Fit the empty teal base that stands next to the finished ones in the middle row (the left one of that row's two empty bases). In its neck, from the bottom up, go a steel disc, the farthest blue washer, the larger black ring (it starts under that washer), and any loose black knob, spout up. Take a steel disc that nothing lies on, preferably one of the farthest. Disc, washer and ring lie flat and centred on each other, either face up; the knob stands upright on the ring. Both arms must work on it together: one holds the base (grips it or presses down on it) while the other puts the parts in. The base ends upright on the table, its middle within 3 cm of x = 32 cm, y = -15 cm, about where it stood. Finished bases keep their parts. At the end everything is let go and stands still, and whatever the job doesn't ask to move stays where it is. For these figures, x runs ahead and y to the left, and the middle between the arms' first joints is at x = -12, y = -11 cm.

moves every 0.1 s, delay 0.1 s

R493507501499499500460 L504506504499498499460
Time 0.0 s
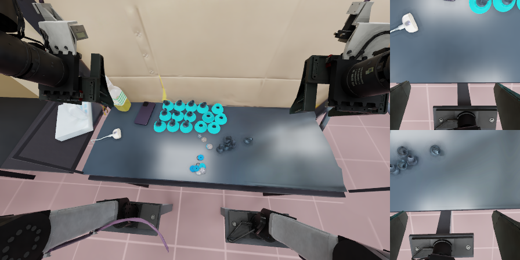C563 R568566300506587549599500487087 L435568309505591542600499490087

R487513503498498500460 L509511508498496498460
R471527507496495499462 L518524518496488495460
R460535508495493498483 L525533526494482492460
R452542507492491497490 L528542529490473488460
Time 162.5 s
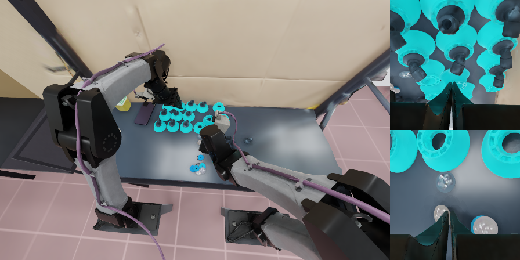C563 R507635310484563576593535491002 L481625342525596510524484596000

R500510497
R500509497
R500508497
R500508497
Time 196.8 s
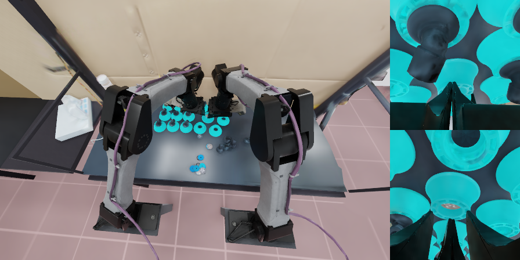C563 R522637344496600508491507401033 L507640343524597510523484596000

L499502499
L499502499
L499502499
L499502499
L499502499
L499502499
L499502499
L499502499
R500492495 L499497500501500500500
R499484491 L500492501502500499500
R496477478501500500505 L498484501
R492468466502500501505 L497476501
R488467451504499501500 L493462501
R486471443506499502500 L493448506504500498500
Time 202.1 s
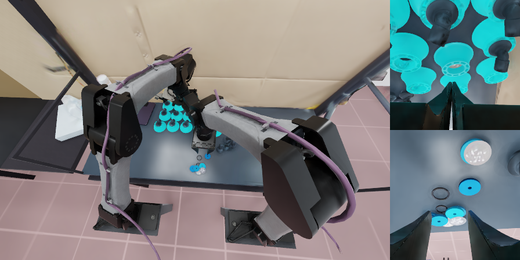C563 R505634298503600504598498479037 L500628342524597510524484596000

R507497497498538501500
R509498497497549501500
R509499497497555501500
R507499498497557502500
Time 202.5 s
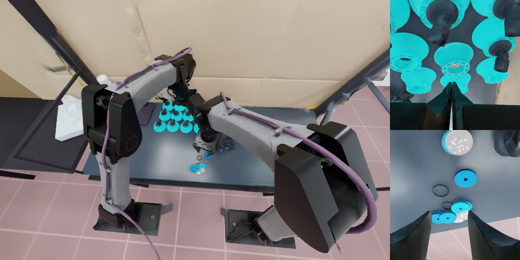C563 R509633297503600503583499444037 L500628342524597510524484596000

R506502498497553502500
R505505499497550502500
R503506500498542502500
R502506501498536502500
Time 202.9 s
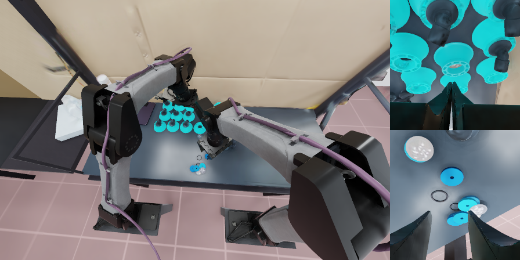C563 R513635295504600500549498413037 L501628342524597510524484596000

R502504501498527502500
R502503501498520503500
R501501502499513503500
R501500502499509502500
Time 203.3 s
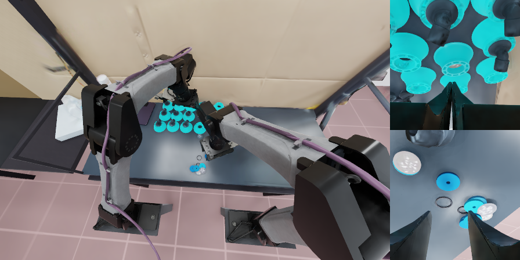C563 R514636294504600499531498405037 L501628342524597510524484596000

R501500501499506502500
R501500501498505502500
R501500501498504502500
R500500501499503501500
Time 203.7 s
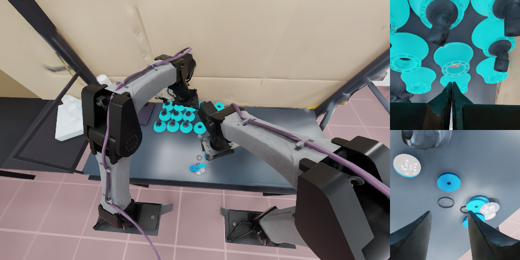C563 R515636295502600499527498404037 L501628342524597510524484596000

hold
hold
hold
hold
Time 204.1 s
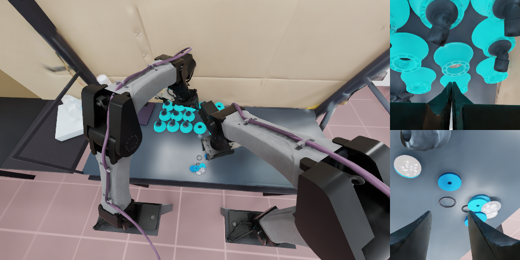C563 R514636295502600498525498403037 L501628342524597510524484596000

hold
R503504500
R505508501
R507515502
R509521501
R508523498498498499500
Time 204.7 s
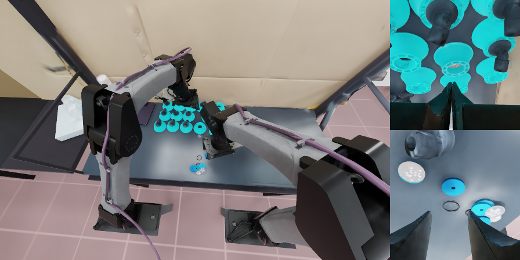C563 R516638297500600501523501403037 L501628342524597510524484596000

R507524495496497498500
R505519494496497498500
R503516495497497499500
R502513496498498499500
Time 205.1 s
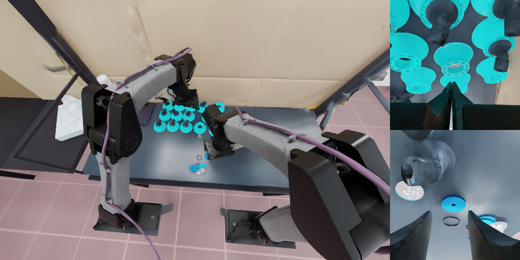C563 R517642296501600500524500403037 L501628342524597510524484596000

R502513496497498499500
R503512495497498498500
R503511496497498499500
R503509496498498499500
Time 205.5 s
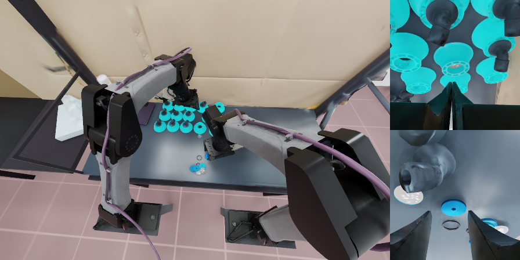C563 R517643296501600500524500403037 L501628342524597510524484596000

R502509496498498499500
R502509495497498498500
R502508496498498498500
R502507496
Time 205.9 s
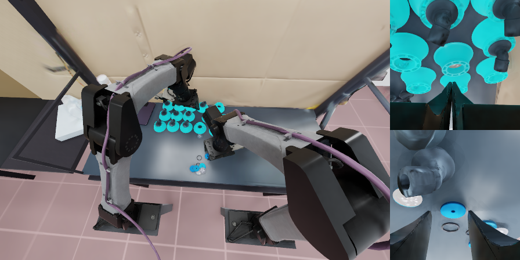C563 R517644296501600499524498403037 L501628342524597510524484596000

R501504498
R501502499
hold
hold
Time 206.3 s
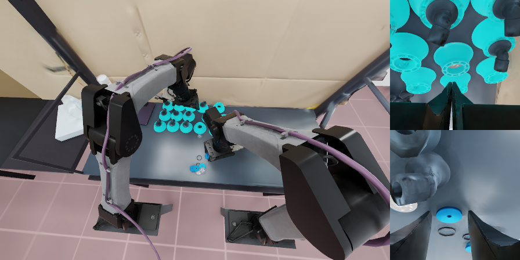C563 R517645295501600498525498403037 L501628342524597510524484596000

R500501500500500500482
R500501500500500500482
R500501500500500499489
hold
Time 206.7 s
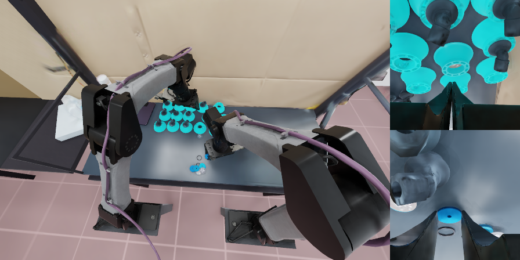C563 R517645295501600498526498403023 L501628342524597510524484596000

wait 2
R498496505501500500507
R496491509503500501500
R496485510
R496478510
R496467510503500501500
R496459509503500501500
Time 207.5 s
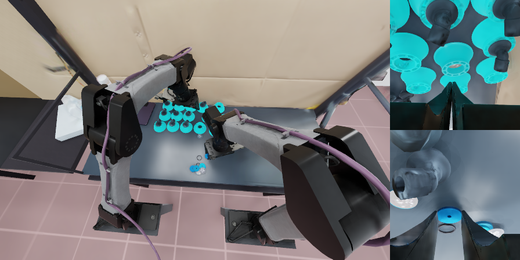C563 R517643295502600495526495403023 L501628342524597510524484596000

R496453520505503502500
R496449532508506504500
R498460547510512505500
R502474556510517505500
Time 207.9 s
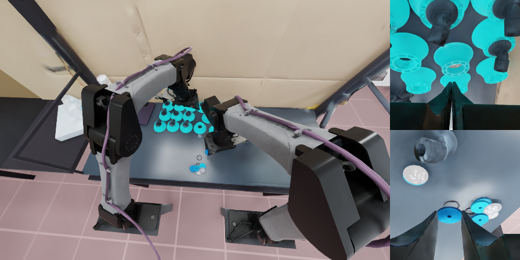C563 R517632301501600497522497402023 L501628342524597510524484596000

R503486560509521505500 L506503500
R503494561507522505500 L511506501
R501495561507520505500 L517512501
R501494562507517505500 L522517500
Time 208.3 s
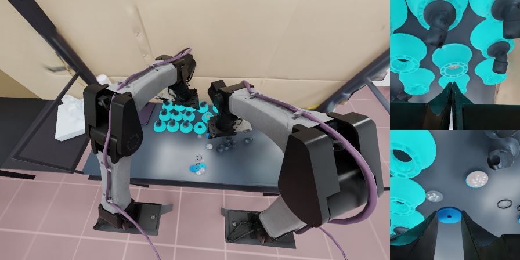C563 R520632318499600503501503400023 L501629343524597510523484596000

R500497556505511504500 L521515499
R500500552504507504500 L516511499
R499501542503503503500 L509505501
R499501535502502503500 L505502502
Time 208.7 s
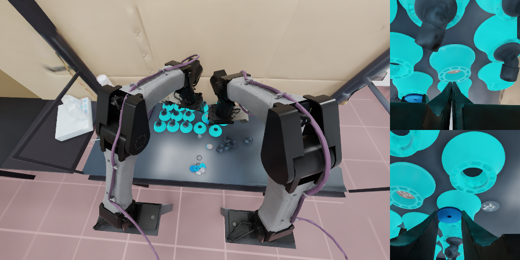C563 R522635334498600506492506401023 L506634342524597509523485596000

R498496526502501503500 L504501501
R498492519502500503500 L504500501
R498489512502500503500 L504500501
R497488509502500503500 L504500501
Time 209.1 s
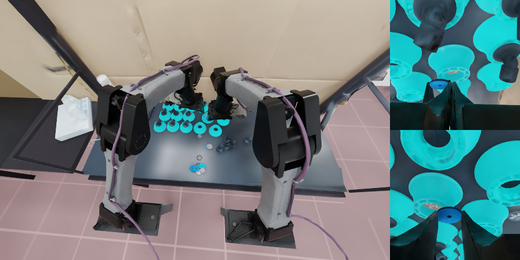C563 R522637340498600507491507401023 L506634343524597509523485596000

R497489507502499503500 L504500500
R497490506501499503500 L502501500
R497490505501499503500
R497490506501500503500
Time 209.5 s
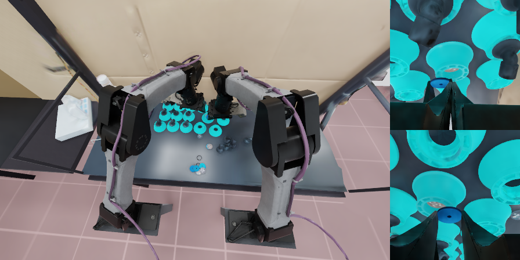C563 R522637340498600507491507401023 L508634343525596510523484596000

R498491505
R499495503
hold
hold
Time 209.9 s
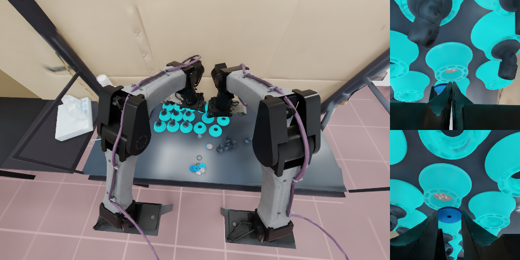C563 R521635342496600508491508401023 L507634343524596511523484596000

hold
hold
L499506497
L498511496
L496512493
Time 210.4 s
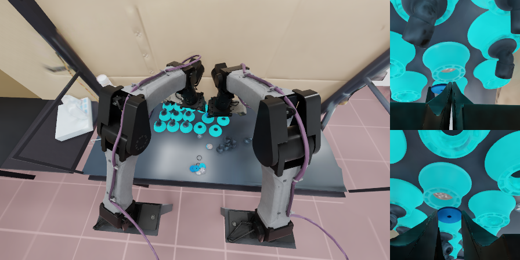C563 R521635342495600508491508401023 L508635344525596512523482596000

R500501502 L496511492
R500503503 L497508495
R500503503 L497506496
R500505503 L497506495
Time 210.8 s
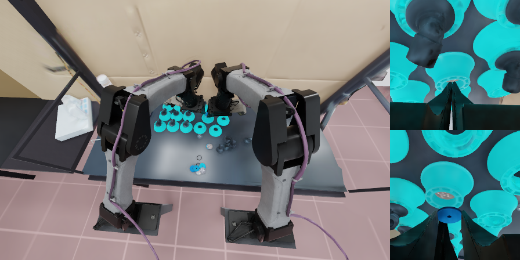C563 R521635342495600508491508401023 L507638343525596511523483596000

R500506505 L497508495
R500505504 L496507494
R501506504 L496507495497500501500
R501505504 L496507495497500502500
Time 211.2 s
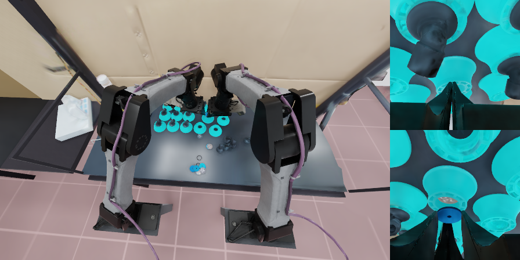C563 R521636343495600508491507401023 L507639343525596511523483596000

R501504503 L497507495497500501500
R500503501 L497505496
L497504496
L497504496
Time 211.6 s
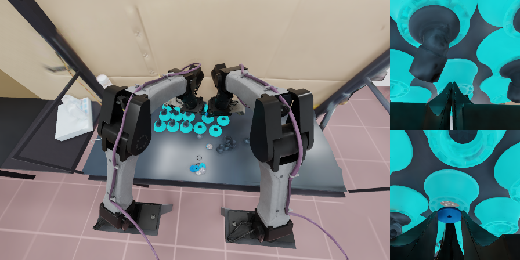C563 R521637344496600507491507401023 L507640342524596510523484596000

L497504496
L497504496
L497504496
L498503497
L499503497
L499503497
L499503497
L499503498
L499503498
L500503498
L500503498
L499503498
L499503499
L499503498
L499503498
L499503498
L499503499
R500500501 L499503498
L500503498
L499503499
L499502499
L499502499
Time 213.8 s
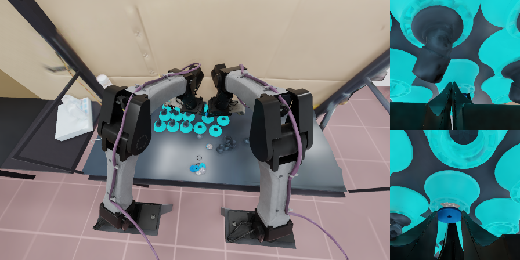C563 R521637344496600508491507401023 L507640342525596510523484596000

L500502499
L499502499
L499502499
L499502499
L500502499
R500501500500500500514 L500502499
R500501500500500500508 L499502499
R500500500 L499502499
L499502499
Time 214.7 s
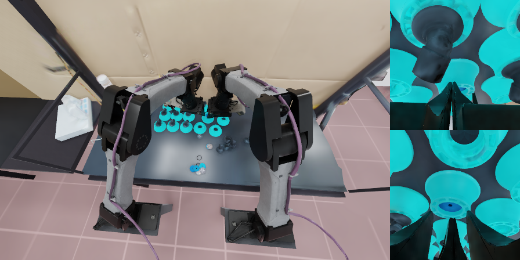C563 R521637344496600507491507401032 L507640342525596510523484596000

L499502499
L499502499
L499502499
L500502499
L500502499
L499502499
L499502499
L499502499
L499502499
L499502499
L499502499
R500493497 L499502499
R499486493 L499502499
R496479480501500500505 L499502499
R494471469501500500505 L499502499
R491470451501494499500 L500502499
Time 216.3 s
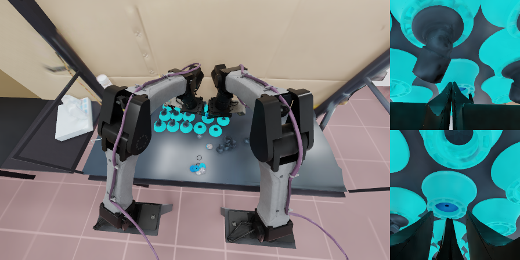C563 R521636340496600506491505401035 L507640342525596510523484596000

R488473443501488498500 L500502499
R488484436498481497500 L499502499
R489493436497475496500 L499502499
R491499438497473495500 L499502499
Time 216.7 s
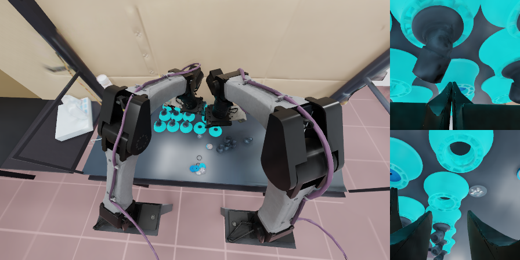C563 R516631323497600503507503400036 L507640342525596510523484596000

R492501441497472495500 L499502499
R494502447498475496500 L499502499
R495503452499479497500 L499502499
R497504459500485498500 L499502499
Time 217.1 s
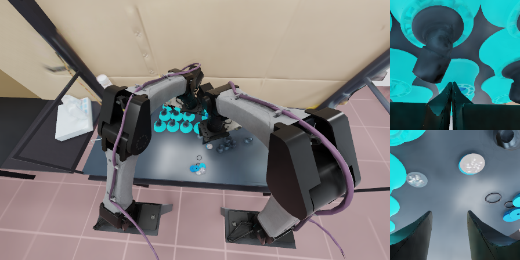C563 R510634307500600497532497405036 L507640342525596510523484596000

R498504464501489498500 L499502499
R501503472501493498500 L499502499
R502502478501496499500 L499502499
R504499485 L499502499
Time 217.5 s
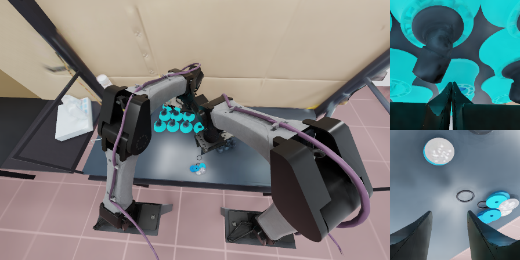C563 R508637300502600497540496409036 L507640342525596510523484596000

R504497489 L499502499
R504495492 L499502499
R503495492 L499502499
R503495492 L499502499
R503496492 L499502499
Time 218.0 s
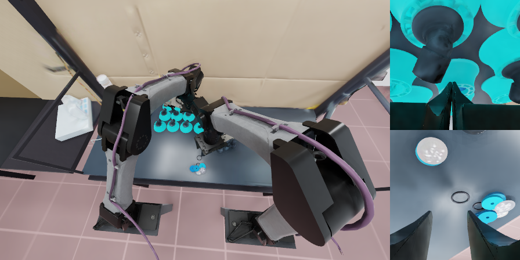C563 R508637298502600497541496409036 L507640342525596510523484596000

R503496494 L499502499
R502499497 L499502499
R502500498 L499502499
L499502499
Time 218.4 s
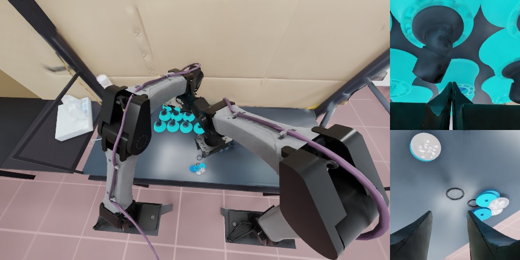C563 R509636297502600498541497409036 L507640342525596510523484596000

L499502499
L499502499
L499502499
R498504498 L499502499
R497509496 L499502499
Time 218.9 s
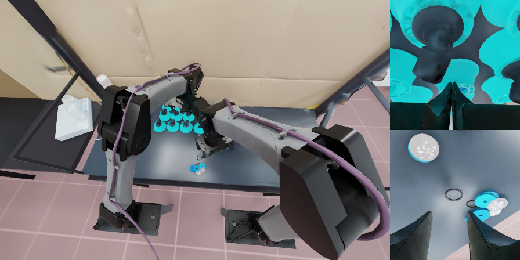C563 R509636297502600498542497409036 L507640342525596510523484596000

R495515494 L499502499
R495518493 L499502499
R496519494 L499502499
R498519496498502499500 L499502499
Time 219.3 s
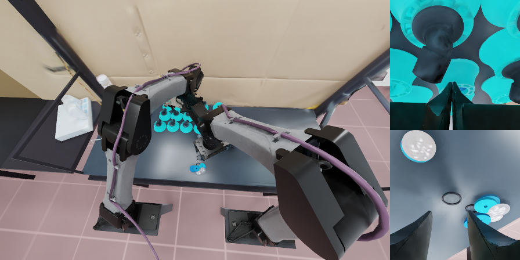C563 R507640295501600500543500410036 L507640342525596510523484596000

R500517497498502498500 L498502500
R501516497497502498500 L498502500
R502516497497502498500 L499502499
R502516498497502498500 L499502499
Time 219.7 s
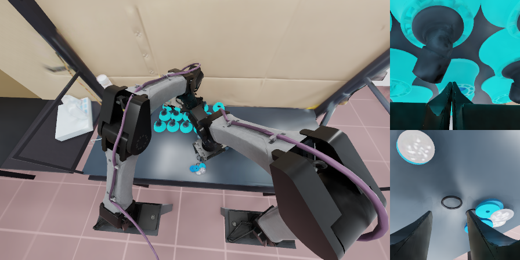C563 R506642295500600501543501410036 L507640342525596510523484596000

R503514497496502498500 L499502499
R502513497496502498500 L499502499
R502512497496502498500 L499502499
R502511497496502498500 L499502499
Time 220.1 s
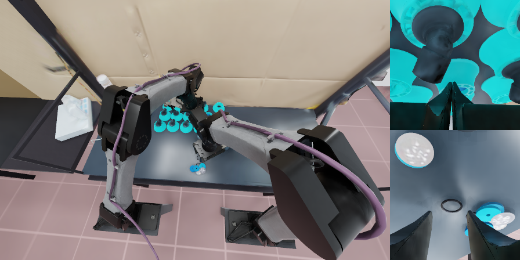C563 R507642295500600501543501410036 L507640342525596510523484596000

R502511498496502498500 L499502499
R502511498496502498500 L499502499
R502508498497502498500 L499502499
R500503500 L499502499
L499502499
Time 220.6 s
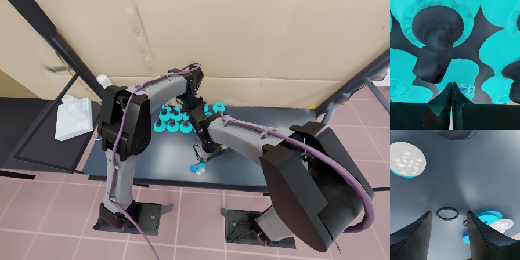C563 R507645294502600499542498409036 L507640342525596510523484596000

L499502500
R500502501500501500480 L499502500
R500502501500501500480 L499502500
R500502501500501500489 L499502499
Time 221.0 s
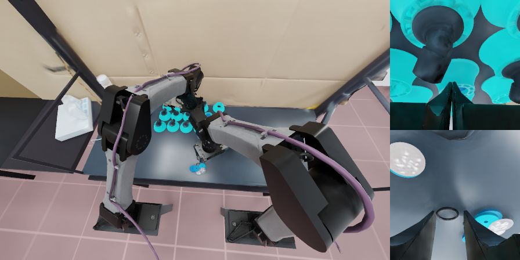C563 R507645294502600498542498409022 L507640342525596510523484596000

R500502501500501500495 L499502499
R500502500500501500495 L499502499
R500502501500501500495 L499502499
R497497504501501501505 L498502500
R494491507502501502500 L498502500
R494484507 L499502499
R494478508 L499502499
R494466508503500502500 L499502499
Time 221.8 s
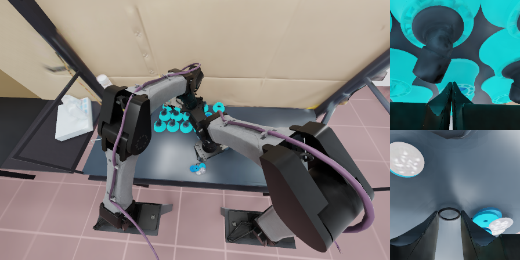C563 R507644294503600497541496409022 L507640342525596510523484596000

R494458509503499502500 L499502499
R496451520505502504500 L499502499
R497448531507505505500 L499502499
R503460543509512506500 L499502499
